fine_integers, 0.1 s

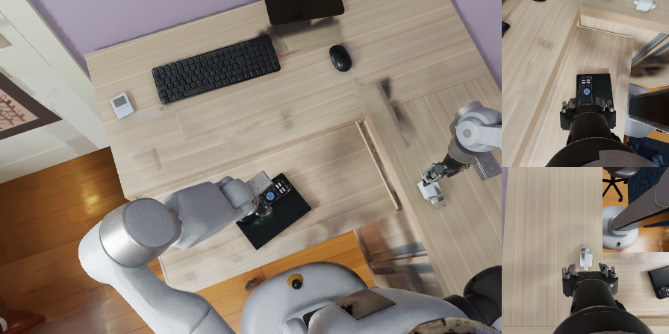R 259 -409 160, -17 0 -99, 0 100 0, 72. L 397 51 82, 9 -33 -94, -96 -26 0, 64. Camera 196 171 1302, 24 -10 -97, -36 -93 1
25855,-40878,16048,35,-29691,22,7249,39740,5107,8175,23081,-17586,4002,6382

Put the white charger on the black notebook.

24384,-41234,14272,-86,-29599,25,6782,41023,6024,10763,23196,-17497,4166,6940
